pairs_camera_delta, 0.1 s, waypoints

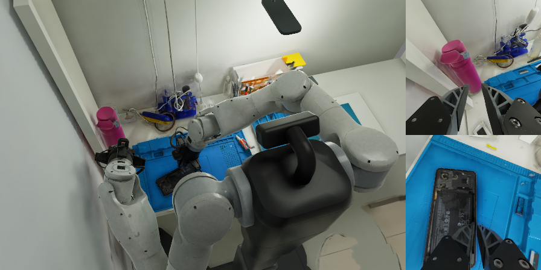R -82 117 1292, -37 58 72, -53 -77 35, 3. L -268 44 1093, -18 -36 92, 96 14 24, 22. Camera 1168, 0 -54 -84

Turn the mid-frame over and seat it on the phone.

R: position x=+0 y=-4 z=-4 rotation rx=-0.4 ry=+0.0 rz=+0.0 grip=-3 | L: position x=+0 y=+0 z=+0 rotation rx=+0.1 ry=-0.5 rz=-0.2 grip=+1
